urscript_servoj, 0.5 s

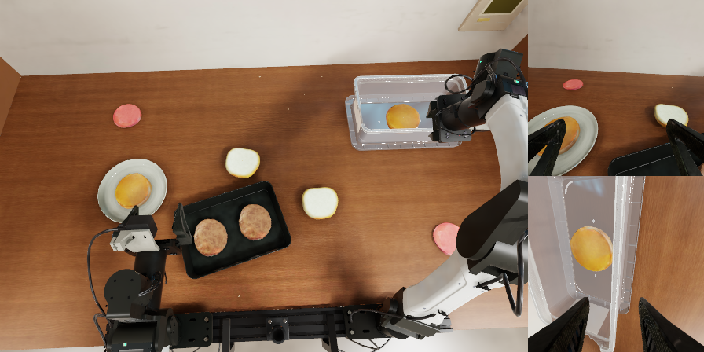R joints -21 112 98 -56 -6 69, 431 -400 151, 36 -3 -93, -93 -2 -36, 45. L joints 0 2 1 -6 0 -4, 243 245 175, 99 -1 -12, -1 -100 6, 93. Camera 67 26 789, 37 -1 -93, -5 -100 -1
servoj([-0.3704, 1.9625, 1.7091, -0.9688, -0.0964, 1.2014]) # right
rq_move(131) # right
servoj([-0.0058, 0.0289, 0.0136, -0.1094, 0.0041, -0.0666]) # left
rq_move(0) # left

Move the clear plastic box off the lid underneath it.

servoj([-0.3760, 1.9787, 1.6987, -0.9589, -0.1009, 1.2109]) # right
rq_move(130) # right
